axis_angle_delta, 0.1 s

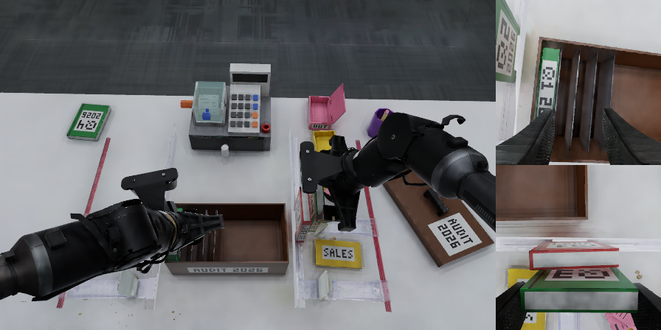R 297 -172 140, 9 25 -96, 100 -2 9, 74. L 241 72 132, 39 -9 -91, 12 -98 15, 36. Camera 13 -38 692, 54 0 -84, 0 -100 0

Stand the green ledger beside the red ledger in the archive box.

right position: -0.2 -0.2 4.8; rotation: 0.00 -1.00 0.00 5.0; gripper: 6.4
left position: 0.5 -1.5 0.9; rotation: -0.73 0.32 0.61 8.1; gripper: 3.6
